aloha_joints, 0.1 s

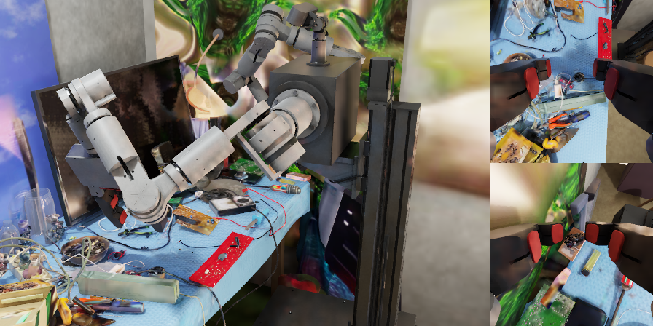R joints 19 110 50 83 -152 -69 -48, 175 -534 58, -48 -22 -85, -35 93 -4, 21. L joints -136 -50 104 -99 -88 118 45, 384 366 169, -5 -50 -87, -100 2 5, 106. Camera -420 1593 866, 35 -87 -34, -93 -37 0
[-2.381, -0.875, 1.808, -1.731, -1.529, 2.065, 0.787, 1.00, 0.338, 1.927, 0.880, 1.445, -2.648, -1.198, -0.837, 0.19]

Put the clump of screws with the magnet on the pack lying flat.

[-2.380, -0.878, 1.806, -1.730, -1.533, 2.063, 0.790, 1.00, 0.331, 1.977, 0.885, 1.472, -2.640, -1.169, -0.804, 0.11]
